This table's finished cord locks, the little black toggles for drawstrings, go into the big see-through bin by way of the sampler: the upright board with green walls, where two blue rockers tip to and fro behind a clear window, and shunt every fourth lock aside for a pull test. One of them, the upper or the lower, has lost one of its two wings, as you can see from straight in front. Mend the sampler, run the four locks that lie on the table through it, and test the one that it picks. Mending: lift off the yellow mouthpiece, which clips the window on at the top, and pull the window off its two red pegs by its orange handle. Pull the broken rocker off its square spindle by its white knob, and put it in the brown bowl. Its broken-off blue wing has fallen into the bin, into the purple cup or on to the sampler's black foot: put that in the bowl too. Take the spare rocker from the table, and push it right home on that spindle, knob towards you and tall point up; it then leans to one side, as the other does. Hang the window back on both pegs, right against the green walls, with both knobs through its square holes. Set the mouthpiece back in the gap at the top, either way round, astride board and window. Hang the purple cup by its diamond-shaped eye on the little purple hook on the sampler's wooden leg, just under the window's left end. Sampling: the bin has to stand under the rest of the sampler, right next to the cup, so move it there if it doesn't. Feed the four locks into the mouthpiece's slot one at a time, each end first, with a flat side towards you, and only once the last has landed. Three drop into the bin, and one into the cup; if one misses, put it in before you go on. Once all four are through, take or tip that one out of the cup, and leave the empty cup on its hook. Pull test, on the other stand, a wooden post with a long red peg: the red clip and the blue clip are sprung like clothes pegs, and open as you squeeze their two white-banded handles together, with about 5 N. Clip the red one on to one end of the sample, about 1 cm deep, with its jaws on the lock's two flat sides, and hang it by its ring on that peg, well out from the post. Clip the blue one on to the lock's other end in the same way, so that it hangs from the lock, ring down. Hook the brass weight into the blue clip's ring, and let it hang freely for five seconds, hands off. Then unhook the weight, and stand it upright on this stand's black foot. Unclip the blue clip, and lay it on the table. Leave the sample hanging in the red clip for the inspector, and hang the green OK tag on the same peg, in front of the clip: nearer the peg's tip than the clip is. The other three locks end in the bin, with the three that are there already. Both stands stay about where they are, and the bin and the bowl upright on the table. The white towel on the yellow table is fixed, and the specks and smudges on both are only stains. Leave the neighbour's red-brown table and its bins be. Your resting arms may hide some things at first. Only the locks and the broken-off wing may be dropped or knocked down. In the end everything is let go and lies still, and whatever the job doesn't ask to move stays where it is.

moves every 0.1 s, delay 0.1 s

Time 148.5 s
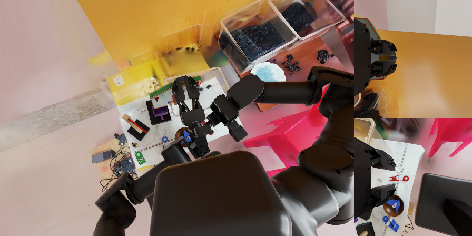C575 R542708292499600500419499441047e619616289 L504636319475474593597501526016e451658208

R501507498
R501508499
R500509497
R500505498
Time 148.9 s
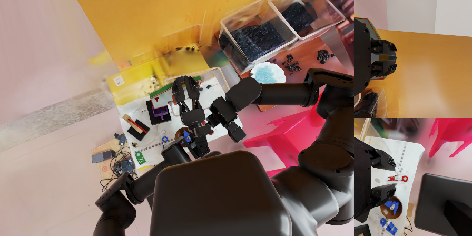C575 R543712292500600500420500440047e618618289 L504636319475474593597500526016e451658208

R500505498
R500506499
R501508498
R501505498
